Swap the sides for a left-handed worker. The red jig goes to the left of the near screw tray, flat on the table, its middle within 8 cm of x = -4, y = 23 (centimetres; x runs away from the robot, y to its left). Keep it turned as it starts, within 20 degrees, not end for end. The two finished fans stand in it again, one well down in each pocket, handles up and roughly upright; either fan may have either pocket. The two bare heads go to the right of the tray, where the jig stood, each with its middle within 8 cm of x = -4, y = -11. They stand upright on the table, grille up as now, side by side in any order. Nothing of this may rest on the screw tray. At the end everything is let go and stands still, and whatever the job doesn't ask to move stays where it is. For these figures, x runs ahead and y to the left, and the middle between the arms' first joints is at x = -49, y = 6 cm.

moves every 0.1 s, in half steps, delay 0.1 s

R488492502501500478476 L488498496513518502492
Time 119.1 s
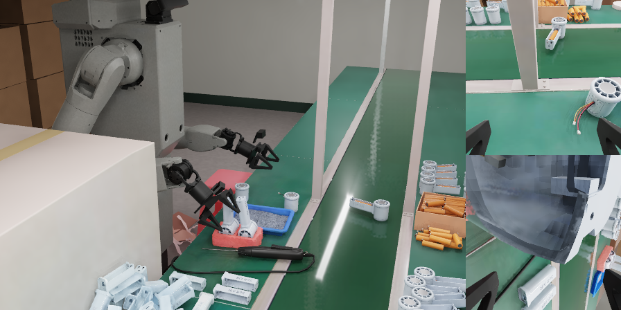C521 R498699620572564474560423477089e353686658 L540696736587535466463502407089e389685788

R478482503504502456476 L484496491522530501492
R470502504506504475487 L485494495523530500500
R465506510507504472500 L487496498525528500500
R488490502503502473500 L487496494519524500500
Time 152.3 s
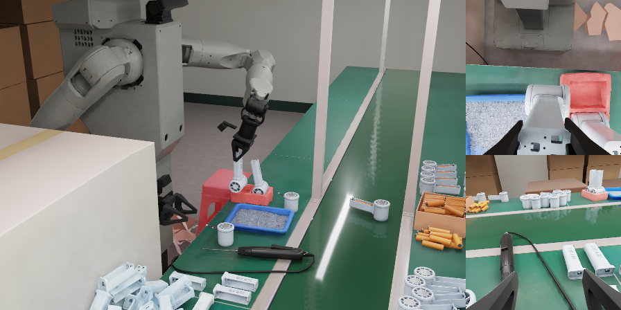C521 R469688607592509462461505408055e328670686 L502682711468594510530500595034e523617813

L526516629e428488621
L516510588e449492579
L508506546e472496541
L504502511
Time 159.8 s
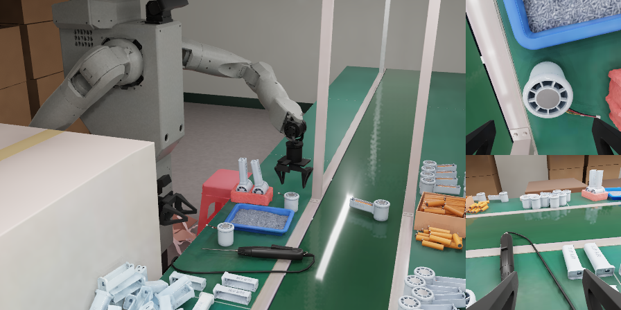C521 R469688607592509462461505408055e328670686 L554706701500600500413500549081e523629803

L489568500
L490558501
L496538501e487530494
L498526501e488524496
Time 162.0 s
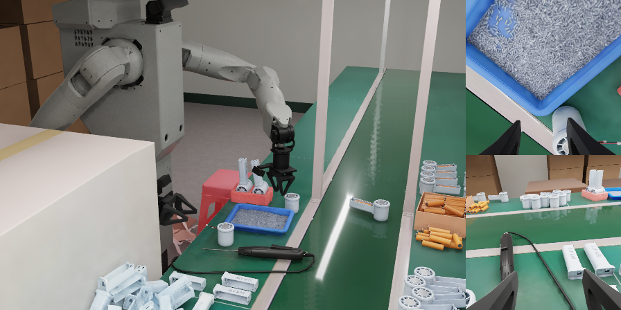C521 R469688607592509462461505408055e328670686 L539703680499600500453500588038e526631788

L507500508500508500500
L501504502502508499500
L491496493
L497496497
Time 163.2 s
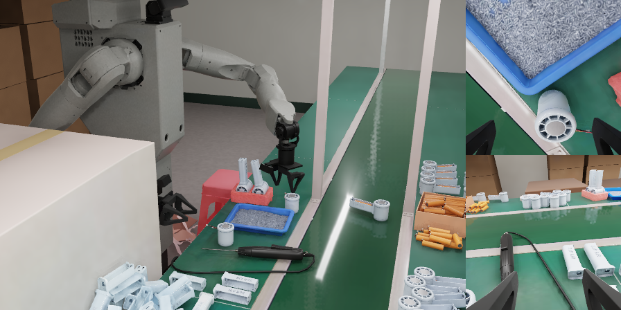C521 R469688607592509462461505408055e328670686 L546702690500600500438499579081e525630795

L521504541500482500500
L514502527501488502500
L506500511501494502500
L504500505
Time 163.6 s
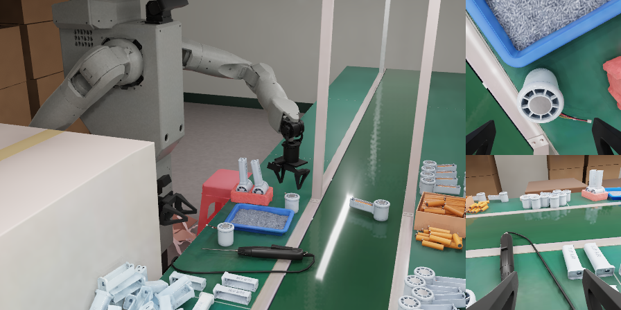C521 R469688607592509462461505408055e328670686 L550703698499600501430499571081e523630801

hold
hold
L506516504
L509530507
L509552507
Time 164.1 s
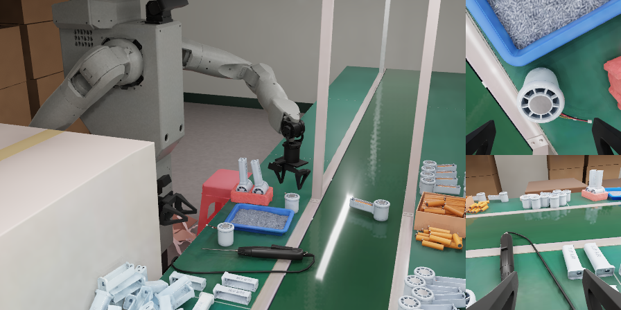C521 R469688607592509462461505408055e328670686 L551705699499600501429499570081e523630801

L506566506
L499566503
L494556500
L497536499
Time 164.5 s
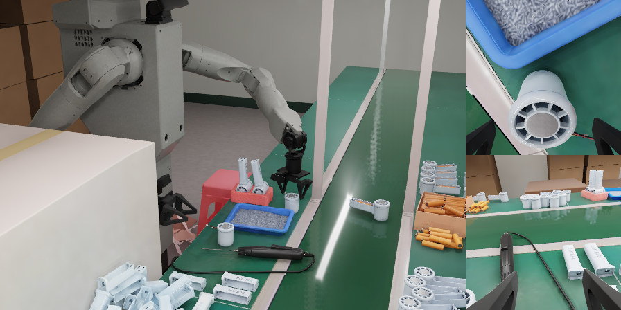C521 R469688607592509462461505408055e328670686 L553716700499600501428499570081e521634800

L499522498
L499510498499502498460
L501504497499502498460
L499502498500500500473
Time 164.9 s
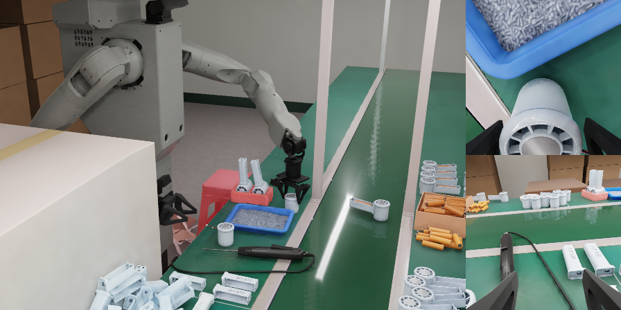C521 R469688607592509462461505408055e328670686 L553720700499600500429499570061e521636799

L498502501500500500485
L497502499500502500485
L497502499500502500485
L498482501
L497462499
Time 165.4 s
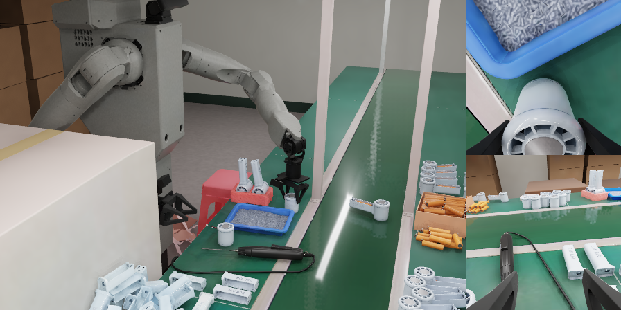C521 R469688607592509462461505408055e328670686 L553719700499600500429499570055e521636799

L499430496
L504406494
L500414470499514496490
L487436450499530496490
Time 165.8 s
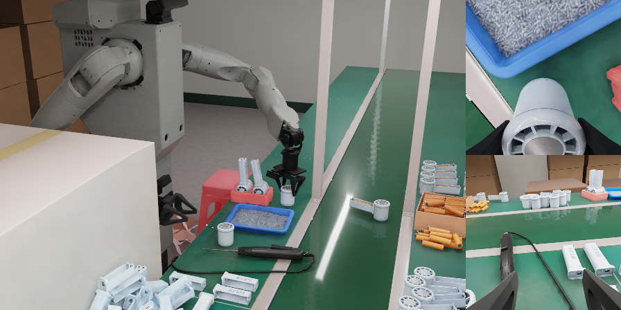C521 R469688607592509462461505408055e328670686 L550709699498600502431497572055e522633799

L464470426499548498490
L443486410498558501490
L439496405498562501490e512514424
L444494407497562499490e507516423
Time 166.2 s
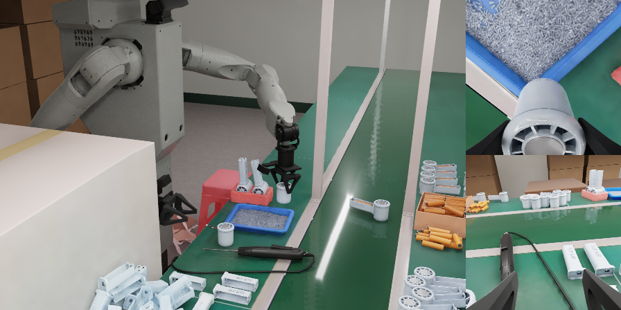C521 R469688607592509462461505408055e328670686 L543704686499600502458498591055e526630790

L446492406497560499490
L445494409500560500490
L445494409500562500490
L448490406497560499490e498512414
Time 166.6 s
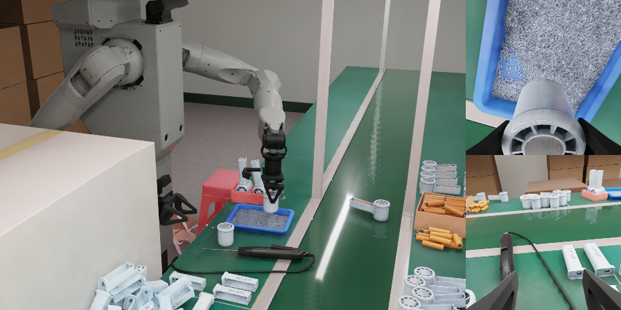C521 R469688607592509462461505408055e328670686 L531705669498600502501498600055e527632775

L453486406497560497490e491514414
L447492408497560499490
L440504413500560500490
L443506414500558500490
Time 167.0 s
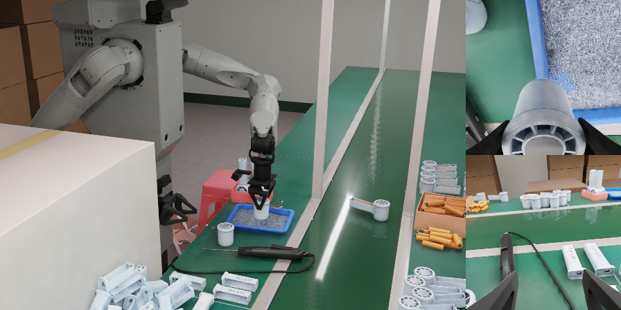C521 R469688607592509462461505408055e328670686 L521704652500600501543499590055e526634759

L460520427499538498490e471532430
L476536443497520499490e463548447
L484560472499506503490
L484582503
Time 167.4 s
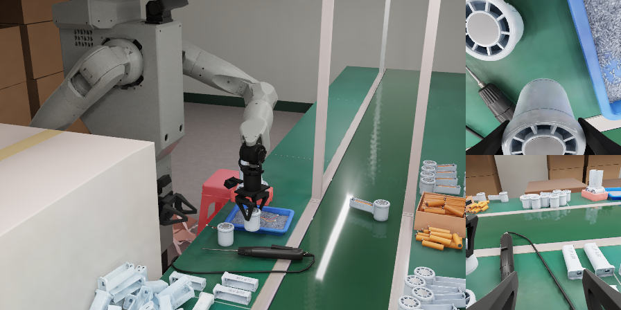C521 R469688607592509462461505408055e328670686 L514708637501600499564500577055e522638746

L498556505
L504528499e479534501
L507510495e482530502
L501510496
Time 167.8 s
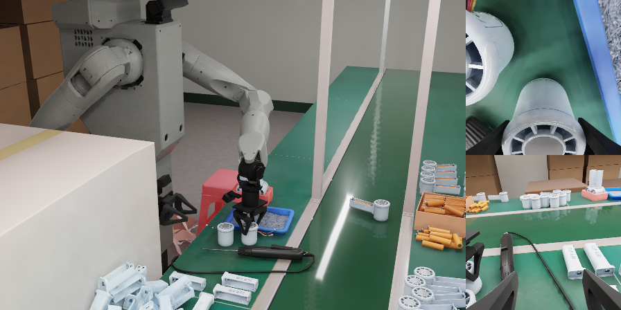C521 R469688607592509462461505408055e328670686 L514718639500600501564499577055e518645746

L495514504502502499517
L498504501502500499517
L499498498500500500514
hold
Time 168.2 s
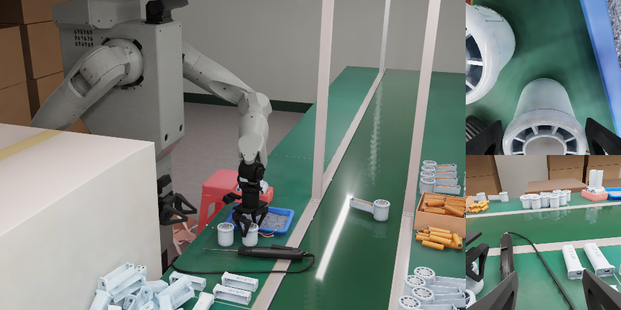C521 R469688607592509462461505408055e328670686 L513720638501600501564499577070e516647745

hold
hold
L503478501
L503458501
L501426497
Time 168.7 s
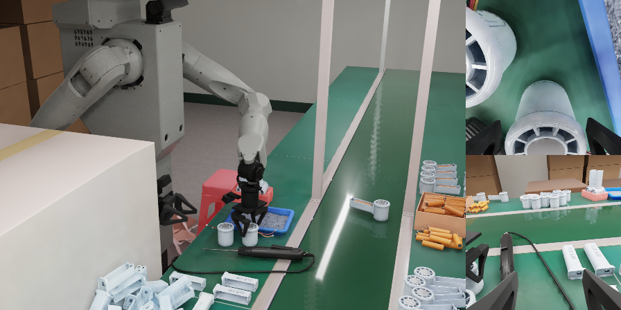C521 R469688607592509462461505408055e328670686 L512719639500600502564499577071e517646745

L509400497
L514406497
L512424498
L507454502e526454502
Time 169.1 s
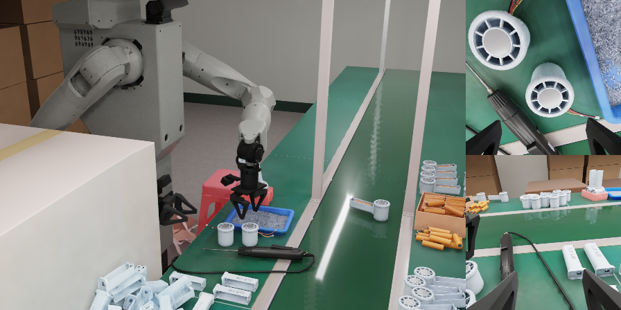C521 R469688607592509462461505408055e328670686 L512701638500600501564499577071e521640746

L503472503e523456500
L508484504
L510484499
L507494502
